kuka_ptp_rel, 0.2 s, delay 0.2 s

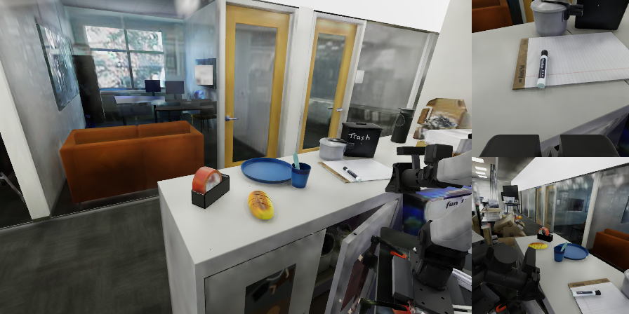R joints -83 57 24 2 -29 -14, 109 -277 37, 57 -69 -45, -78 -63 -3, 0. Camera 197 624 434, 49 -79 -37, -85 -53 2

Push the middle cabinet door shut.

PTP_REL {A1 -3.08, A2 5.07, A3 -2.14, A4 4.52, A5 -1.28, A6 -2.96}
